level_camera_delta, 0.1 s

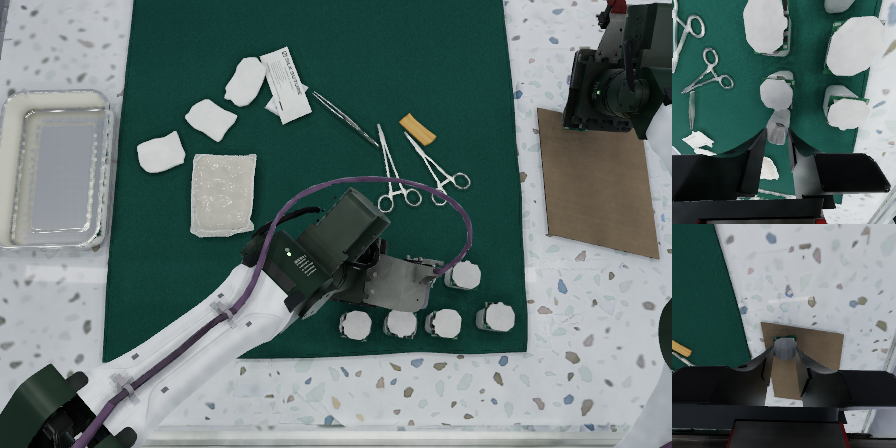R 339 787 356, 4 87 48, 100 1 -9, 34. L -13 786 140, 34 93 17, -14 23 -96, 31. Camera 843, -2 97 24, 100 2 0

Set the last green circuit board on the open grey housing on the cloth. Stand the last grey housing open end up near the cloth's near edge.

R500500500500500500489 L497509500502499503484
